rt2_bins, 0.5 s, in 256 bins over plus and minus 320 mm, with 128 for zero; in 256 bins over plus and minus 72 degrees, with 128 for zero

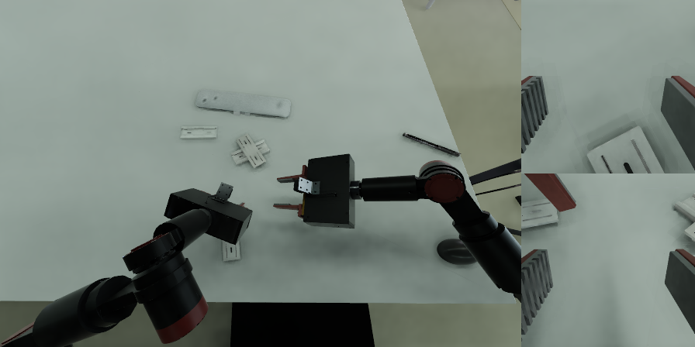R 407 110 75, 13 81 -57, 99 -15 1, 57. L 391 238 48, 41 -15 -90, -35 -94 -1, 57. Camera 265 159 561, 37 0 -93, 0 -100 0

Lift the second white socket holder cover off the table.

0 116 122 133 128 127 156 45 89 128 128 139 160 175 47
